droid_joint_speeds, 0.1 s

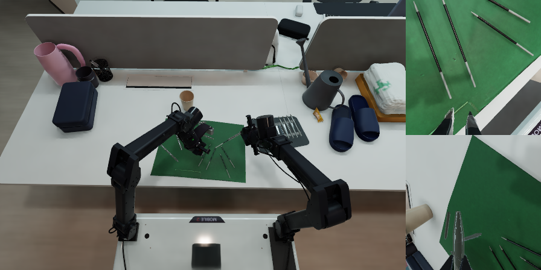R joints 17 83 57 -18 -10 87, 382 -159 124, 58 37 -72, -69 -24 -68, 8. L joints -35 112 95 -64 20 5, 301 24 93, -12 -36 -93, -64 -69 35, 13. Camera -102 11 958, 49 0 -87, 0 -100 0

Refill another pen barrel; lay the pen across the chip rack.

[-0.61, 0.55, 0.71, -0.82, -0.86, -0.34, 1.00, -0.16, -0.04, -0.17, 0.27, -0.43, -0.35, 0.85]
